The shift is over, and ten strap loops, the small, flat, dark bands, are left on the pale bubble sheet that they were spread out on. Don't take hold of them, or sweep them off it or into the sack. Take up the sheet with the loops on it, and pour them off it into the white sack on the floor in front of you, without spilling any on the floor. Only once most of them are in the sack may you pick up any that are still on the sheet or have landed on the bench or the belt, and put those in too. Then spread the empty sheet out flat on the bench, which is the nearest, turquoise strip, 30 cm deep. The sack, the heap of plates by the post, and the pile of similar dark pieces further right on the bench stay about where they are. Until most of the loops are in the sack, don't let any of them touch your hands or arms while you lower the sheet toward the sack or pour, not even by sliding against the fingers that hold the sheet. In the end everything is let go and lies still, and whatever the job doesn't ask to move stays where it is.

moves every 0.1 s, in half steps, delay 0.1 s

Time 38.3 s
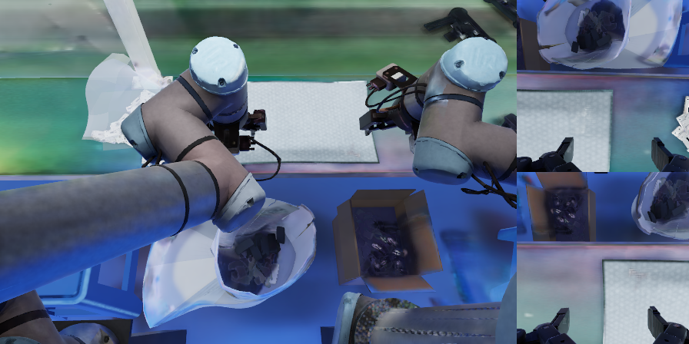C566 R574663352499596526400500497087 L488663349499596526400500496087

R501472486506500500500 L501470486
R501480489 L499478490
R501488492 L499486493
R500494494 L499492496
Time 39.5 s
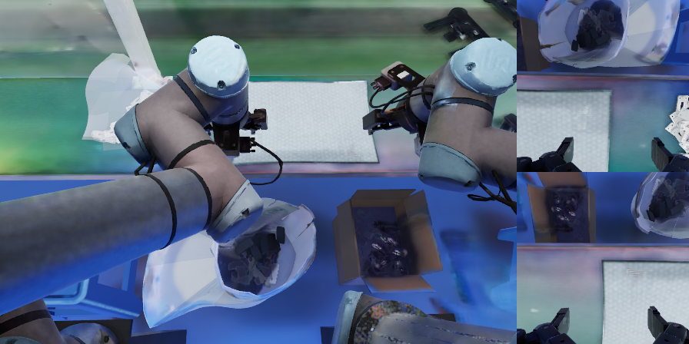C566 R574658350499596529400500497087 L488658347498596529400499496087

hold
hold
hold
hold
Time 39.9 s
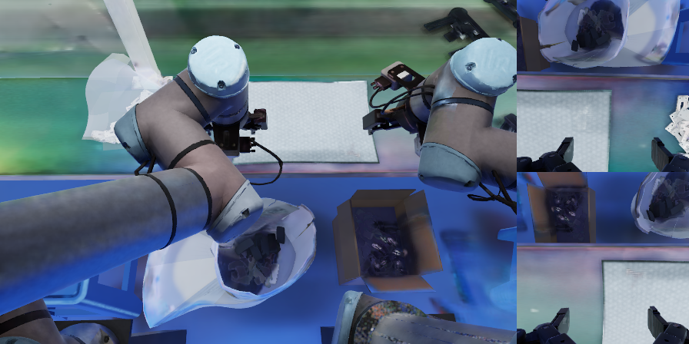C566 R574658350499596529400500497087 L488658347498596529400499496087

hold
hold
hold
hold
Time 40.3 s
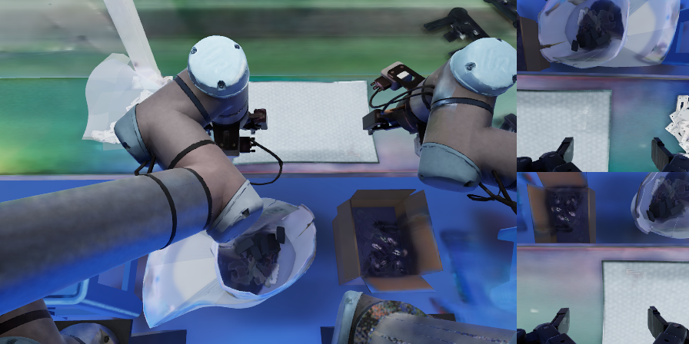C566 R574658350499596529400500497087 L488658347498596529400499496087

done
